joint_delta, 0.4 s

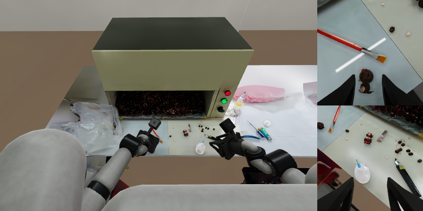R joints 35 50 7 -136 20 32 -23, 421 -184 123, 60 48 -64, 60 -80 -3, 44. L joints 12 26 -22 -111 0 46 -13, 474 85 43, 51 -34 -79, -56 -83 -1, 35. Torso joints 720. Base. Camera 66 57 717, 69 0 -72, 0 -100 -1

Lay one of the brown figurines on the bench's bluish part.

R500500500500500500500499 L501506506497501493499505 B500500500
